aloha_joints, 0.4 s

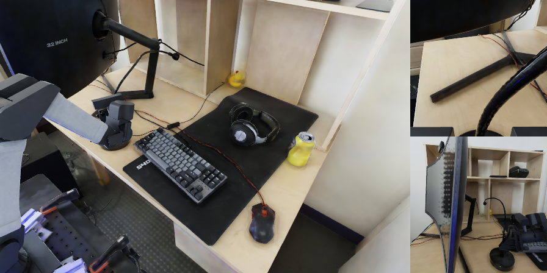R joints 11 119 60 33 -58 -22, 434 221 69, 31 92 -23, 95 -32 -1, 12. Camera 90 -447 608, 63 43 -65, 59 -81 4
[0.188, 2.080, 1.050, 0.570, -1.015, -0.381, 0.16]

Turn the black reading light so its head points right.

[0.221, 2.044, 0.960, 0.726, -0.840, -0.255, 0.00]
